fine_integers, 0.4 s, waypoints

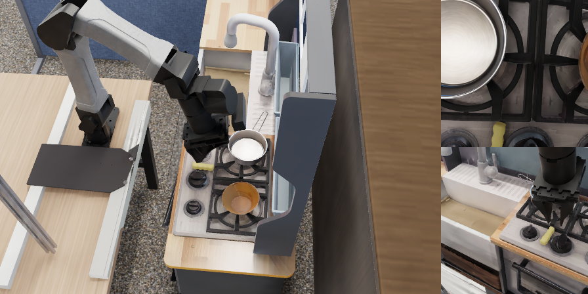R 274 -88 74, 30 -9 -95, 6 -99 11, 24. Camera 386 -743 1009, -5 59 -81, 100 9 0
27413,-8767,7428,30032,1188,4559,2414

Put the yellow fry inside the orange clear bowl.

25144,-7153,8710,31165,-803,3974,2371
